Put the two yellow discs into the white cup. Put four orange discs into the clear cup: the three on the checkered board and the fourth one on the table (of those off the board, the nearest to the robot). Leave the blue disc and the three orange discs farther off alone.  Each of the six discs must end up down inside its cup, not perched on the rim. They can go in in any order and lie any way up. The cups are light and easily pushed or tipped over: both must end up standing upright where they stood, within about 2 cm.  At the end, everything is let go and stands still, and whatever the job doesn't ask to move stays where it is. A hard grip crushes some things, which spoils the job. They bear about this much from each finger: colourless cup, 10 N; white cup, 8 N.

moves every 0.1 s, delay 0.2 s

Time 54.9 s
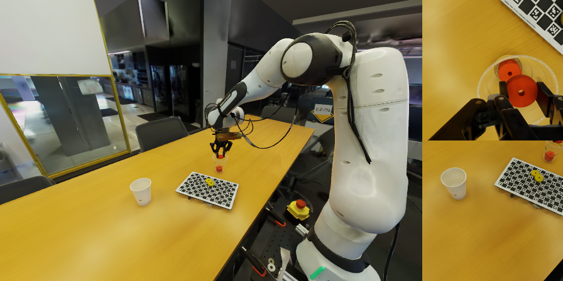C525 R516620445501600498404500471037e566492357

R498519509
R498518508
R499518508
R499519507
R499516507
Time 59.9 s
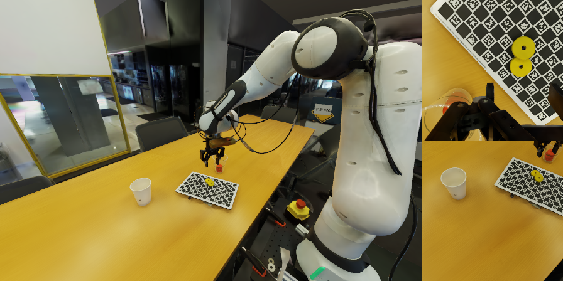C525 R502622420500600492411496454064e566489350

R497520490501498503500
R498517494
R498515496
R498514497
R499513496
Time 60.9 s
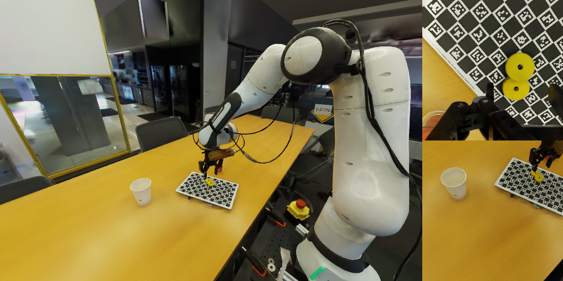C525 R501634416499600492413495451064e562492354

R498505497
R498502497
R498500497
R500500497
R501500497
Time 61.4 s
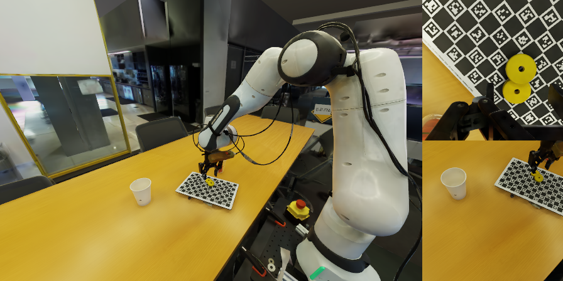C525 R501636416498600492413495451064e561493354

R502499498
R502498499
R502497499
R501496500
R501496500
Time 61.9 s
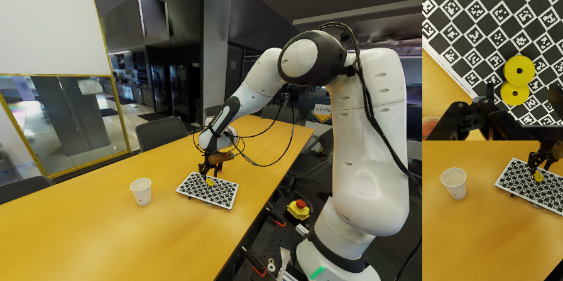C525 R500637415497600493413494451064e561493354

R501497500
R502499500
R502500499
hold
hold
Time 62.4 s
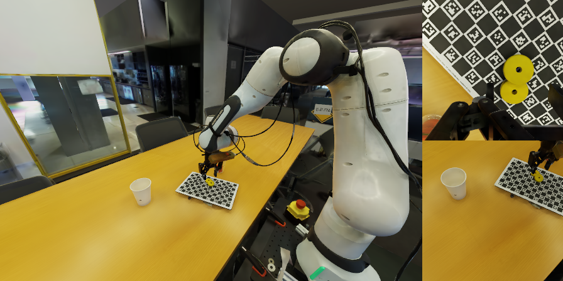C525 R501636415497600493413494451064e561492354

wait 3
R501501496
R503503492
R503505490
R503507490
R501509494
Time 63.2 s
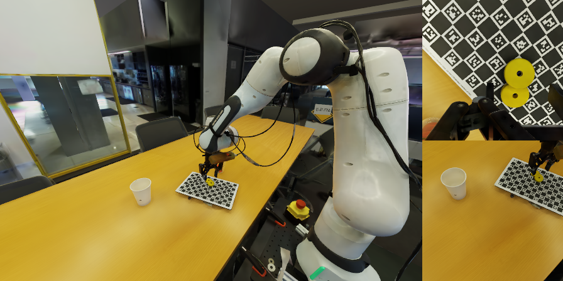C525 R501637414497600493413494451064e561492353

R500510497
R499511499
R498512500
R498514500
R497516500
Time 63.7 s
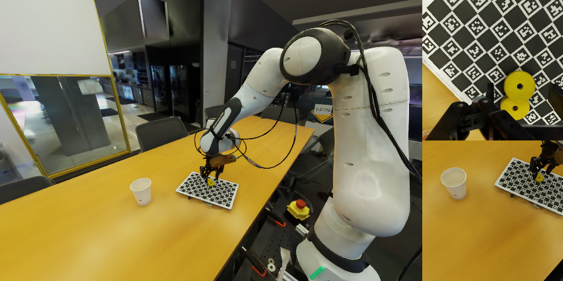C525 R503639411498600492413494451064e561492353

R497516500
R496514501
R495511502
R495509503
R495507503
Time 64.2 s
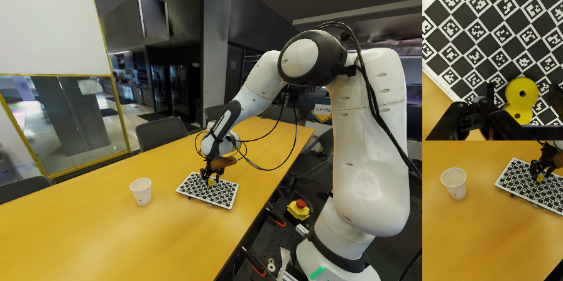C525 R503641410498600493413495451064e560493354

R495507503
R495507503
R495507502
R496505502
R496503502
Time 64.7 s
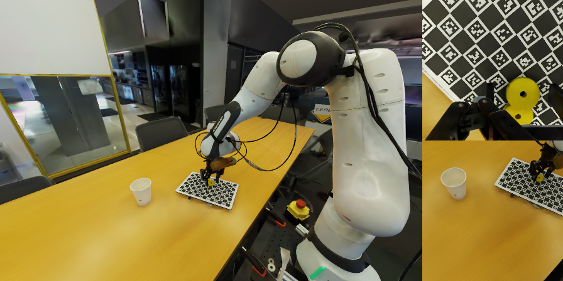C525 R503642410498600493413494451064e560493354

R496500502
R497499501
R499499501
R500499500
hold
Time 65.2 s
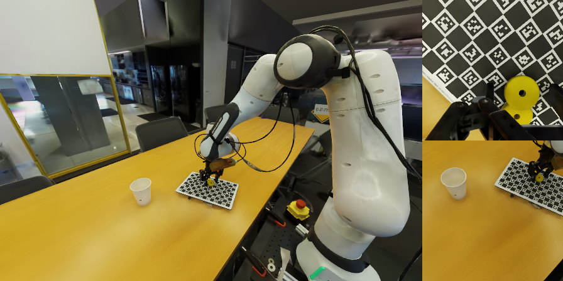C525 R502644411497600493413494451064e559494355

hold
hold
hold
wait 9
R500499500500500500460
R500499500500500500460
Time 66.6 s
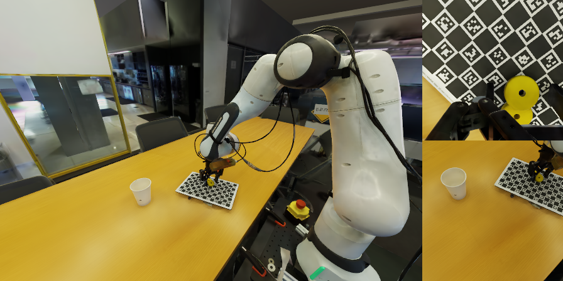C525 R502644411497600493413494451064e559494355

R500499500500500500460
R500499500500500500460
R500499500500500500460
R500499500500500500462
R500499500500500500462
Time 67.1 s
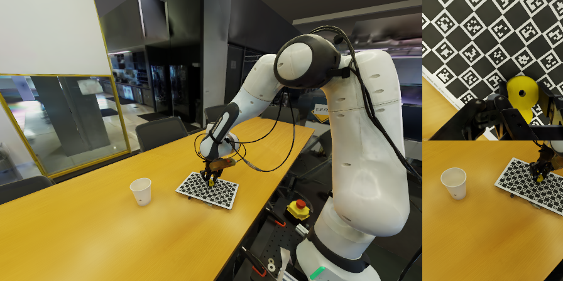C525 R502644411497600493413494451038e559494355

R500499500500500500462
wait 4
R501488500
R501476500
R493461497500499500490
R486450495501497500490
R476452490502495500490
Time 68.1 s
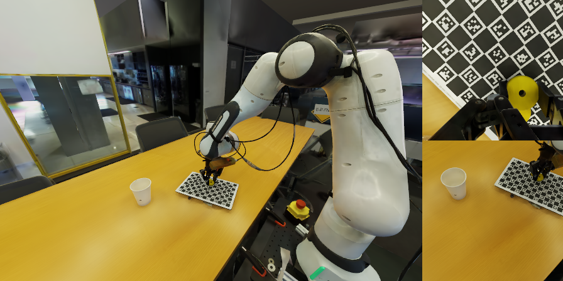C525 R501640411497600492413494451038e560493353

R469459487502493499490
R464470484503492498490
R460478484503491498490
R458485485503491498490
R457488486503492498490
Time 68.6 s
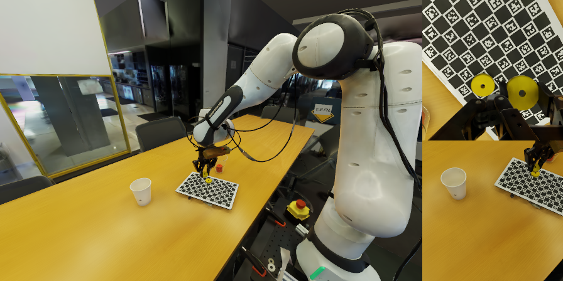C525 R491625407497600493417493445038e563488348

R456490488503492498490
R455493489503492498490
R454495490502491498490
R453497490502491498490
R452497490503491498490
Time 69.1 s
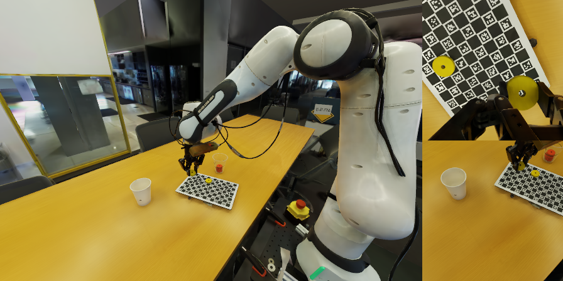C525 R476618400497600494423494436038e560489345

R451498490503492498490
R450498490503492498490
R449497490503492498490
R449497491503491498490
R449498491503491498490
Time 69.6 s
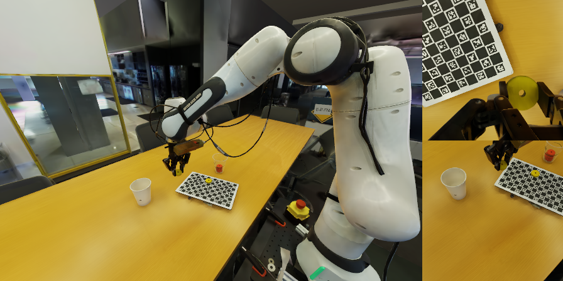C525 R458613394498600495431495428038e553493345

R449498491503491499490
R448499490503491499490
R448501490504491499490
R447503490504491498490
R460506494503493498490
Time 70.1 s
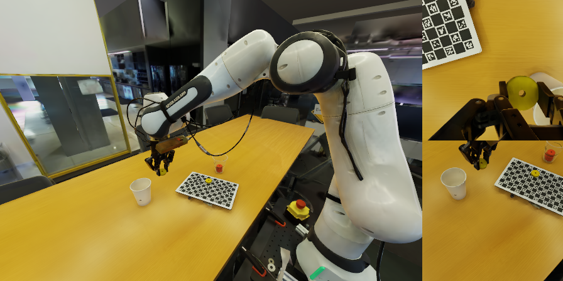C525 R443608389499600496439496421038e546498346

R462510495503495498490
R466513497503496499490
R467513497503496499490
R472513498503497499490
R477516498503498499490
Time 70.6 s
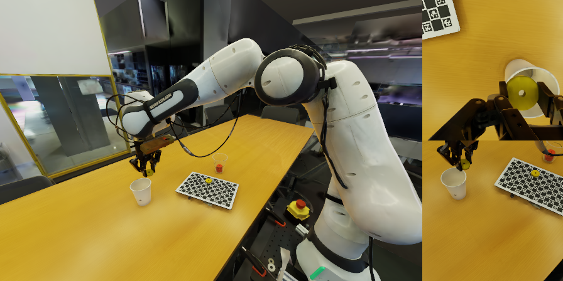C525 R430607385499600497444497417038e539504346

R481518500503498499490
R484520500503499499490
R486519500503499499490
R487519500503500499490
R488518499503500499490
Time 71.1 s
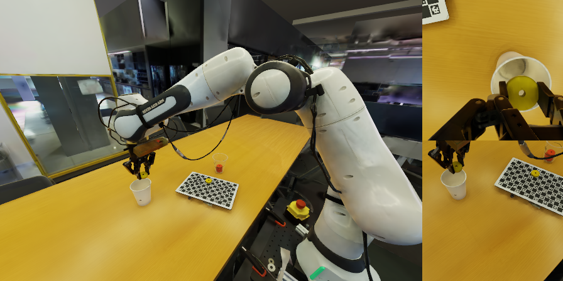C525 R425610384499600497446497416038e534509347

R488517499503500499490
R488516499503499499490
R490514500503499499490
R492512501503499499490
R493511501503500499490
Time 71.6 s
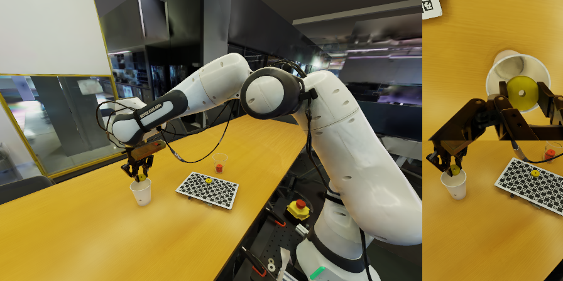C525 R422613383499600497446497416038e532512347

R494510501503500499490
R495509501503500499490
R495509500503499499490
R496509500503499499490
R497507500
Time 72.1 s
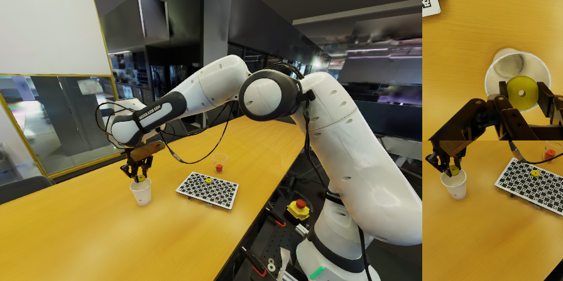C525 R421614383499600497446497416038e532513347

R498504502
R499500503
R499498503
R500498502
hold
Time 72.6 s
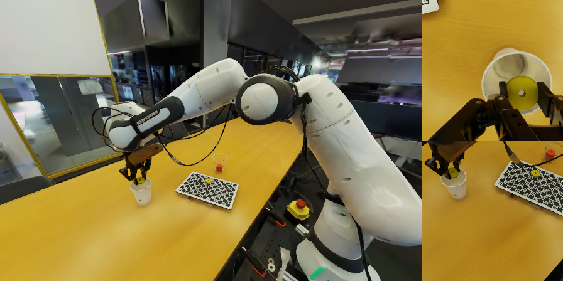C525 R420616383500600500447500415038e530515347

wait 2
R497505500
R492510502
R494518502
R495524502
R497525501
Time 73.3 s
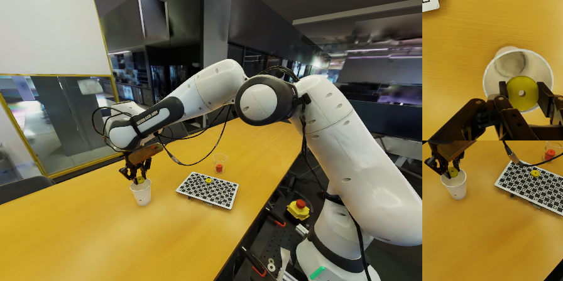C525 R420617384500600500447500415038e530516347

R498523501
R498518501
R499514501
R499511500
R500511500
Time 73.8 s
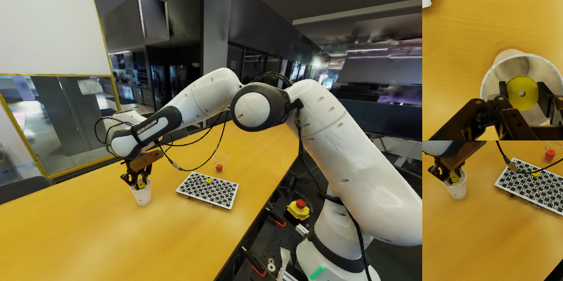C525 R420625384501600499447500415038e528519348

R501511500
R501511500
R501509500
R501506500
R501503500
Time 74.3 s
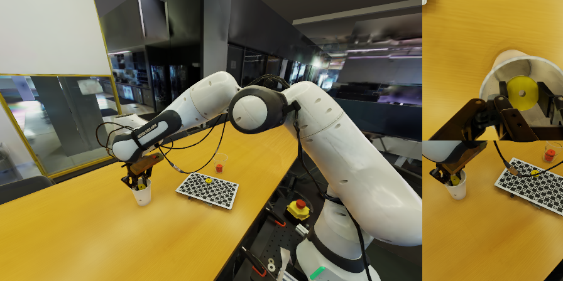C525 R420628384501600499447500415038e527521348

R501502500
R501502500
R502502499
R502501499
R502500499
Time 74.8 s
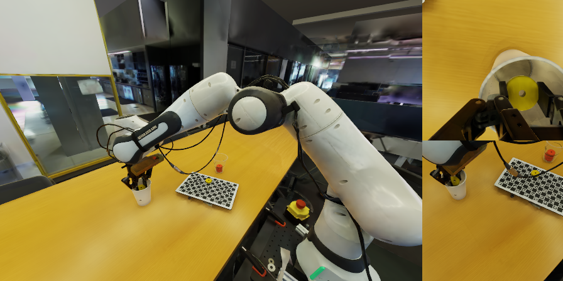C525 R419629384500600500447500415038e527521348

R502498500
R502498500
R502497500
R502497500
R502497499
R502498499
R501499499
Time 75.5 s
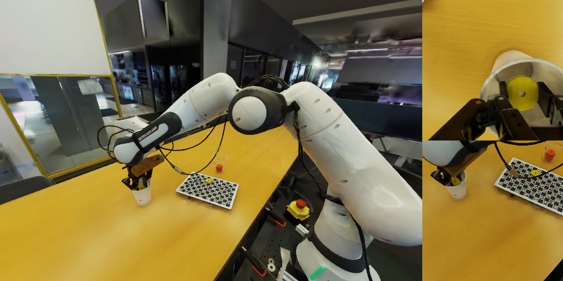C525 R420629384500600500447500415038e527521348

hold
hold
hold
hold
R500500500500501500514
hold
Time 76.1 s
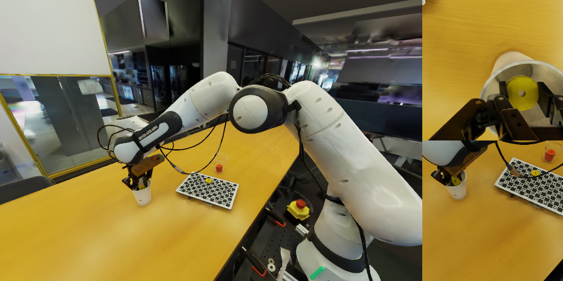C525 R420629383500600500447500415038e527520348

hold
R499500500500500500496
R499500500500500500491
R499500500500500500493
hold
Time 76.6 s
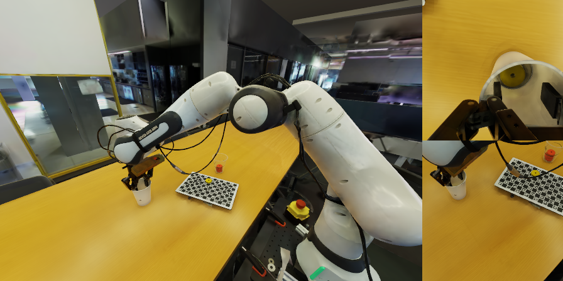C525 R420629383500600500446500416045e527520348

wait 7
R500488501
R500476501
R504460502499501500500
R510448503499503499500
R523454507498506498500
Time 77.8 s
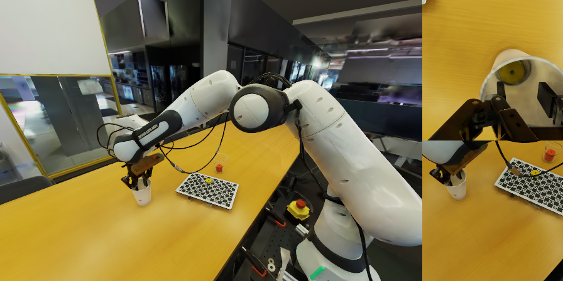C525 R419626384499600500446500416042e528519348

R534465510497508499500
R545484513496509499500
R553498513495509499500
R554507513495509499540
R553510512496509500540
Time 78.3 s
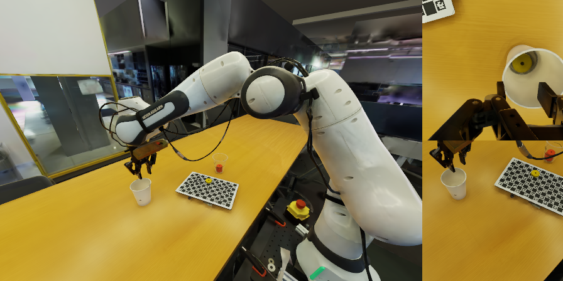C525 R426612389500600501440501420042e534510347

R551512510496509501540
R549512509496509502532
R548512508496509502522
R548511509497509502512
R548511509497509502500
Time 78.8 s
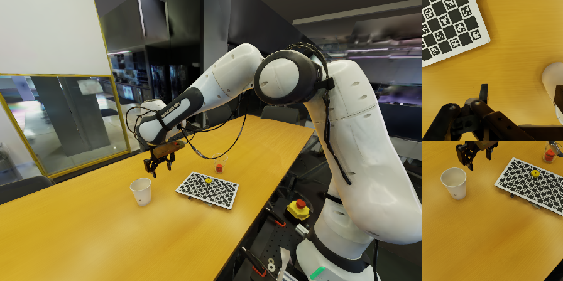C525 R445617398501600499431500428085e542502349

R547511509497509502500
R546511509497509502500
R545511509497509502500
R545511510497509502500
R544511510497509502500
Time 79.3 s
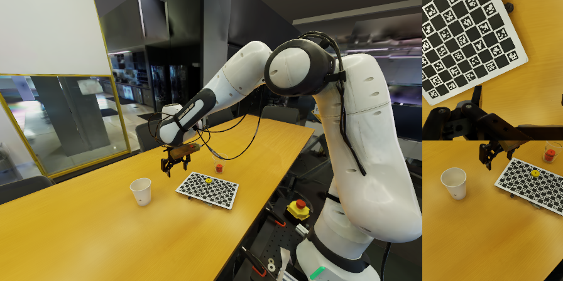C525 R462623404501600497423499436088e549497350

R544511510497509502500
R543511510497508502500
R542512510497508502500
R542512511497508503500
R540514511497507503500
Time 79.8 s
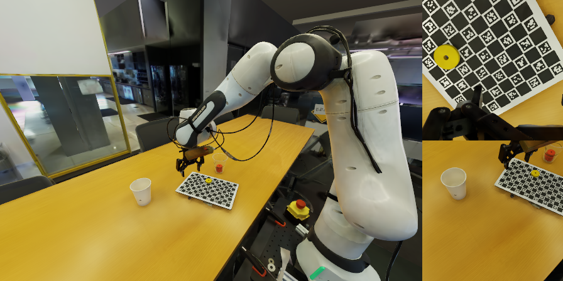C525 R476628410501600496416499446088e553495351

R540516511497507503500
R527510505498504503500
R523512504498503503500
R518512502498501503500
R517513503498501502500
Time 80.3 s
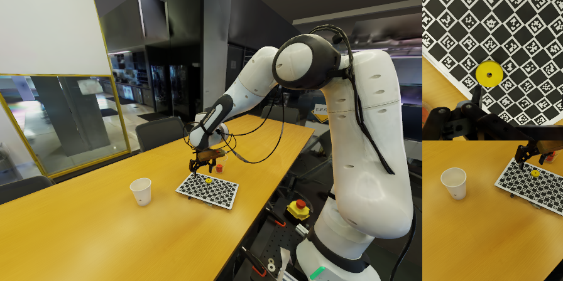C525 R491634416500600494410497456088e557494354

R513511502
R508513502
R504514501499499503500
R502516501499498503500
R502516501499498502500
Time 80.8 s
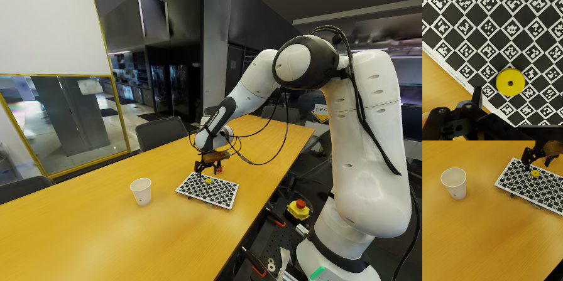C525 R497637417500600494409497458088e558495355

R501516501498498502500
R501515501498498502500
R500514502498498502500
R500513502499498503500
R498510502499498503500
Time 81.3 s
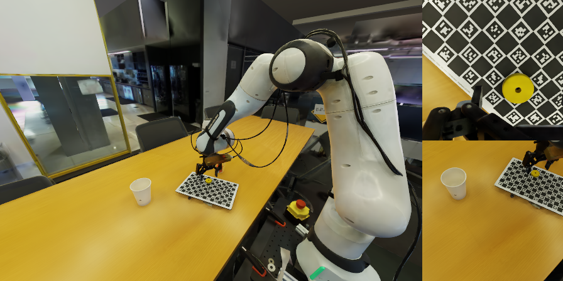C525 R499641417500600494409497458088e557496356

R498508501499498503500
R497506500498498502500
R497505499498498502500
R497504499498499502500
R497504499498499502500
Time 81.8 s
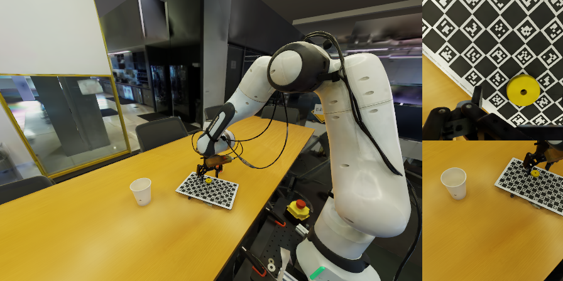C525 R500643418499600494409497458088e557497358

R497504499
R496503500
R496502500
R496501501
R497500501
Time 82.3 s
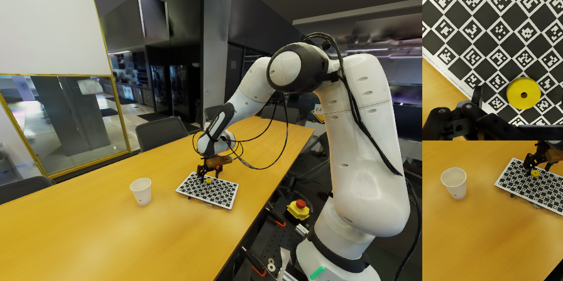C525 R500644418498600492410495457088e557497358

R498500501
hold
hold
hold
hold
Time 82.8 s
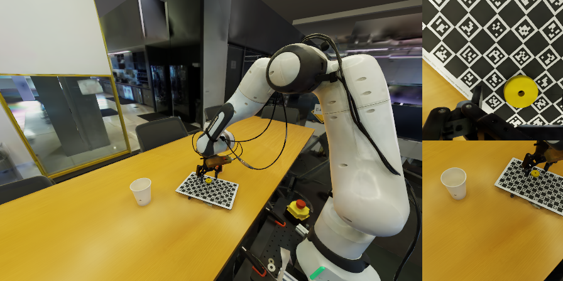C525 R499644418498600492410494457088e556498359

R501500500500500500460
R501499500500500500460
R500499500500500500460
R500499500500500500460
R500500500500500500460
R500499500500500500460
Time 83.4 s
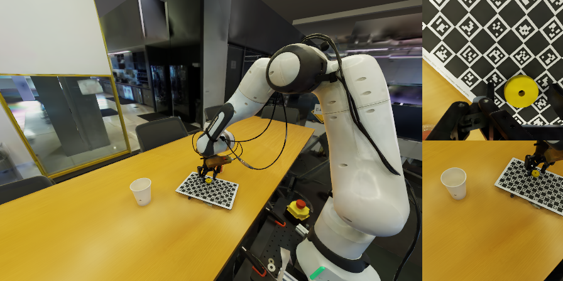C525 R499644418498600492410494457053e556498359

R500500500500500500460
R500500500500500500462
R500500500500500500462
R500500500500500500462
hold
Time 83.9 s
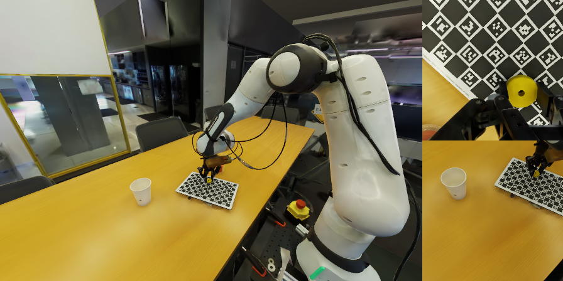C525 R499644418498600492410494457037e557497359

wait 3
R500488500
R500476500
R496459497501498500490
R493445493500496499490
R479439484500493499490
R467439477501491498490
R462452474502490498490
